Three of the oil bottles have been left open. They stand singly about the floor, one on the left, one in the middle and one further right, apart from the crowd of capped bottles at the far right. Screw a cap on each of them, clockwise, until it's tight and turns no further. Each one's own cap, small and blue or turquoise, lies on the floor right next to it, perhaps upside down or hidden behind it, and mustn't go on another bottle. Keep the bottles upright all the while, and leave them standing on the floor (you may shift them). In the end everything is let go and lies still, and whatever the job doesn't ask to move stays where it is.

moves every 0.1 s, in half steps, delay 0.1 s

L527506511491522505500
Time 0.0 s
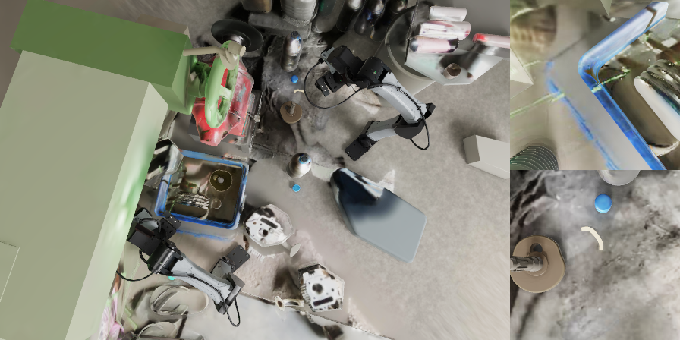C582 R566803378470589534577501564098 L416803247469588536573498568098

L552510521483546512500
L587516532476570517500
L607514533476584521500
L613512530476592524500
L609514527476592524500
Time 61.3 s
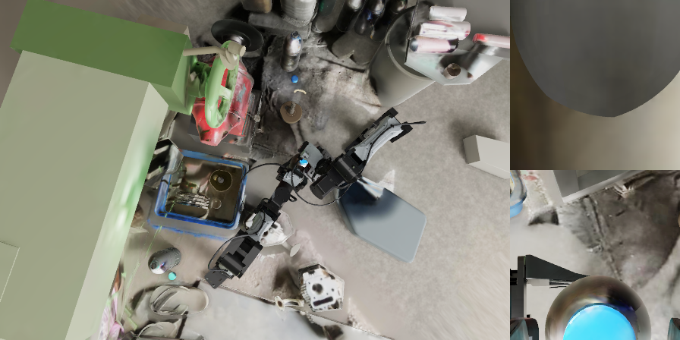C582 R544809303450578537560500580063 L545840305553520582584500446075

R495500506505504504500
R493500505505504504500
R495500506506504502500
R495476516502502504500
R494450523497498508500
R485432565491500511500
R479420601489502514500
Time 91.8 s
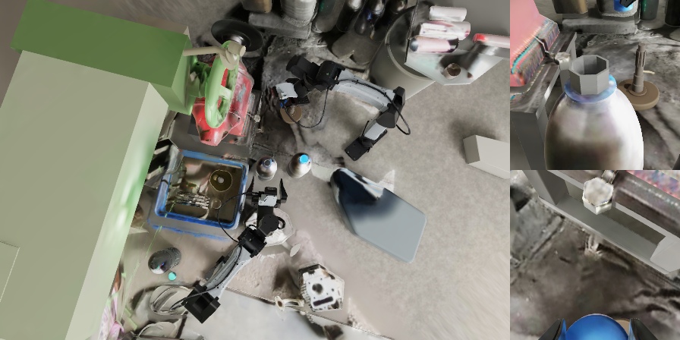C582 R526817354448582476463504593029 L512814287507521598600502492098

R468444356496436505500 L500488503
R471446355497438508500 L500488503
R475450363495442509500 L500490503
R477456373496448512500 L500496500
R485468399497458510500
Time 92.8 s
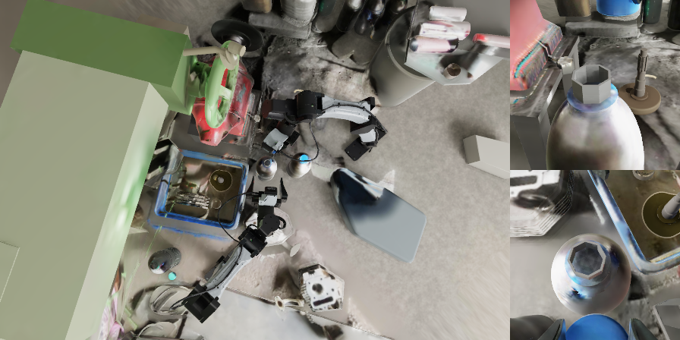C582 R516801309466578447417502556029 L512813288506520598600501494098

R505502494499494502500
R504502495499494502500
R505502497
R505504497
R505504497
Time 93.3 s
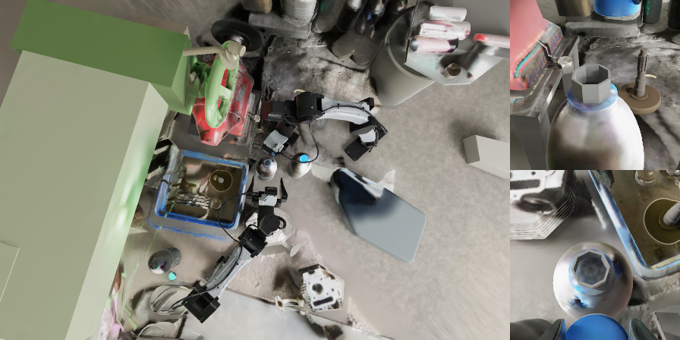C582 R516800308466578447416501554029 L512813288506520598600501494098

R505504497
R505504497
R505504497
R505504497
R505504497
R505504497
R505504497
R505504497
R505504497
R505504497
R506506499
R506506499
R506504499
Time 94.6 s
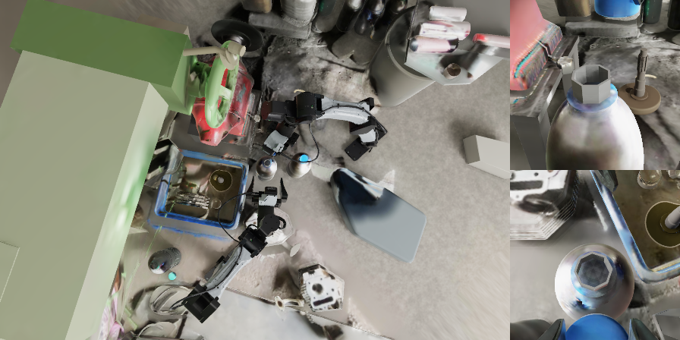C582 R516801307467577446415501553029 L512813288506520598600501494098

R506502499
R503500500
R504502501
R504500501
R504500501
R504500501 L498538509
R504500501 L496574518498502503500
R504500501 L493608522494502508500
R504500501 L490630523489502511500
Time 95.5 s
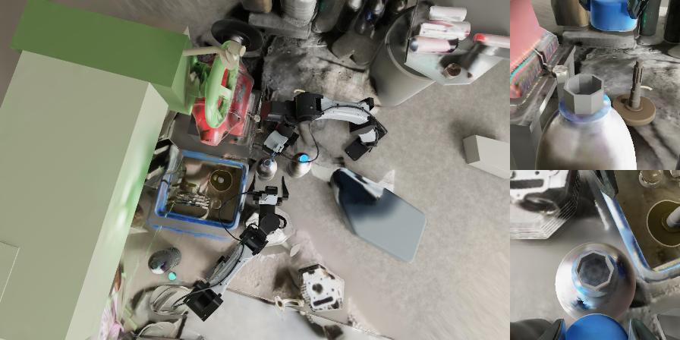C582 R516801307467577446415501553029 L513815290506516598600498494098

L490620525490504510500
L491612528490504510500
L492602527491504511500
L493594522491504511500
L494574521493506509500
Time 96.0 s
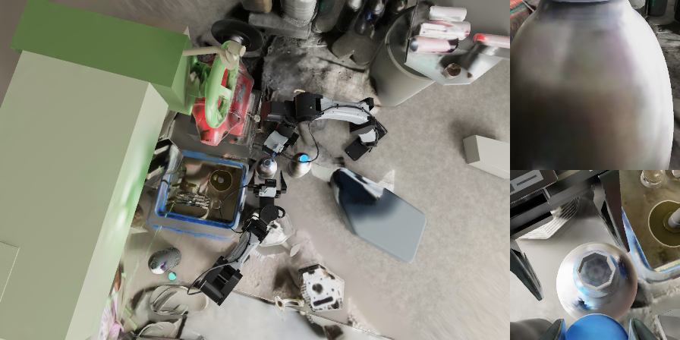C582 R516801307468577445415501552029 L513833297505518598600498495098

L494556521495504506500
L494540518496504505500
R502496501 L495532516498504506500
L496518512
L497510508
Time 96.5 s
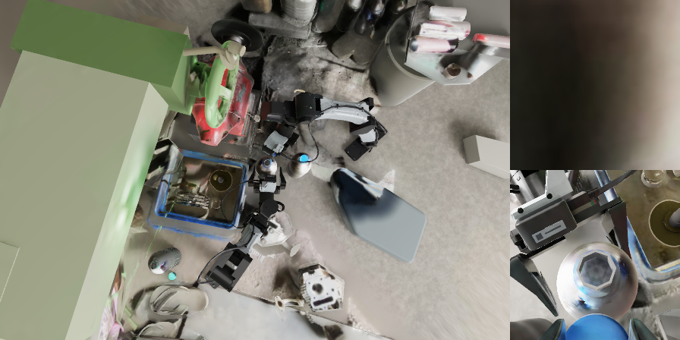C582 R516801307468577445415502552029 L513841302505519598600500495098

L498504503
L497504500499502502500
L496506502
L496504502
L496504502
L496504502
L496506502
L496504502
L496504502
L496504502
L496504502
L496504502
L497504500
L498504499
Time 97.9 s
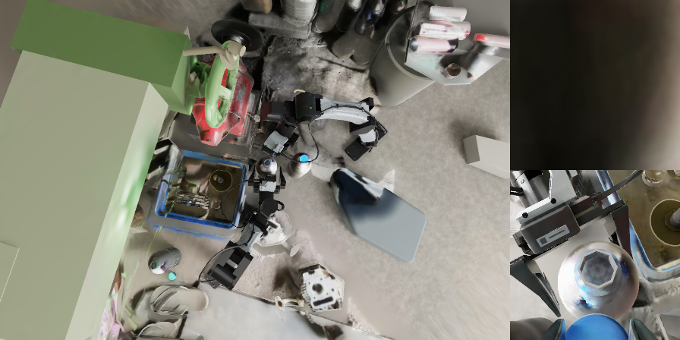C582 R517801307468578445415502552029 L513842302506520598600500494098

L498504499
L498504499
L498504499
L497504500
L498504499
L498504499
L498504499
L498504499
L498504499
L498504499
L498504499
L498504499
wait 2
L500502497500500500460
L500502497500500500460
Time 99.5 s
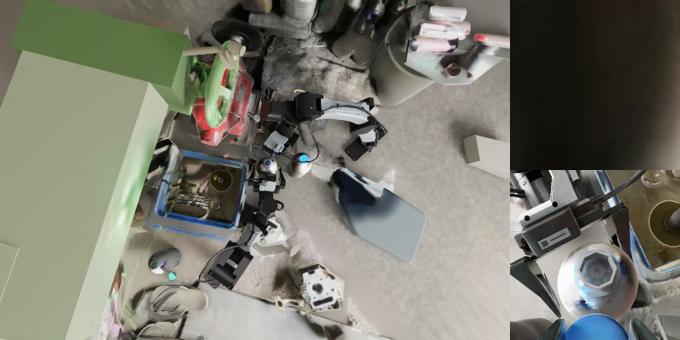C582 R517801307468577445415501552029 L512842302505520598600501494087

L502502497500502500460
L505502497500502500460
L505504497500502500460
L505502497500502500460
L505502497
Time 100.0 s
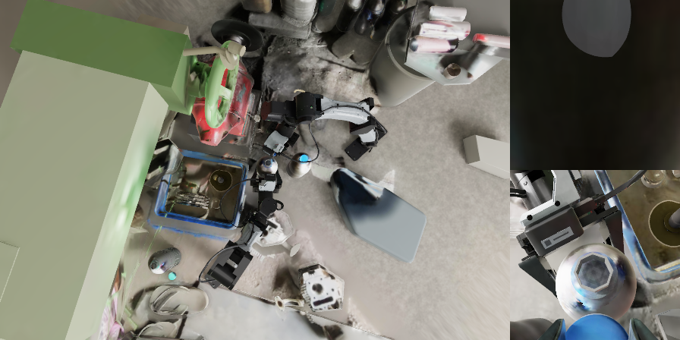C582 R517801307468577445415501552029 L512842302505520598600501495075

L505502497
L505502497
L505502497
L505502497
L502504497
L502502497
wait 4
R491504488500502500490
R480508477 L500500500
R475512467
